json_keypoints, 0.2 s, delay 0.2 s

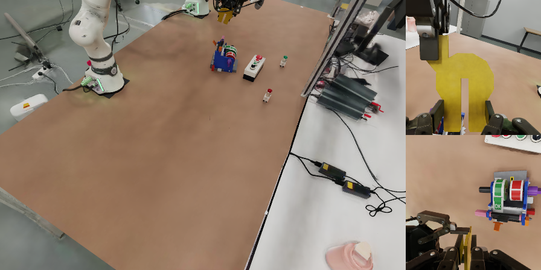R 471 -7 332, -31 37 -88, 21 -87 -44, 15. L 405 16 277, 20 -90 -39, -93 -30 21, 59. Camera 859 -1163 863, -24 55 -80, 88 47 6
{"right": {"points": [508.5, -51.4, 436.7, 467.4, 8.1, 339.3, 474.9, -22.6, 323.7]}, "left": {"points": [381.0, 124.1, 324.5, 368.4, 4.6, 285.5, 441.5, 28.1, 269.1]}}

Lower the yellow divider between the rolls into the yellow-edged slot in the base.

{"right": {"points": [508.6, -51.3, 436.7, 469.0, 1.5, 336.0, 473.3, -15.9, 327.1]}, "left": {"points": [381.3, 124.2, 324.7, 384.7, 10.0, 281.9, 425.7, 23.1, 272.7]}}
